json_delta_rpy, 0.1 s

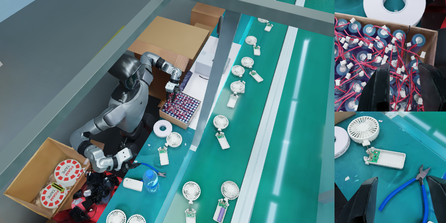R 151 -223 192, 53 65 -55, 76 -65 -5, 42. L 112 196 121, 6 -64 -77, -100 -8 -1, 23. Camera 433 -469 1128, -25 49 -84, 89 45 0

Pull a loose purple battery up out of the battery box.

{"right": {"position": {"x": -0.1, "y": 1.7, "z": -0.7}, "rotation": {"roll": 0.1, "pitch": 0.2, "yaw": 0.5}, "grip": 0.51}, "left": {"position": {"x": -1.3, "y": -1.3, "z": -1.6}, "rotation": {"roll": 0.0, "pitch": 0.1, "yaw": -1.0}, "grip": 0.27}}
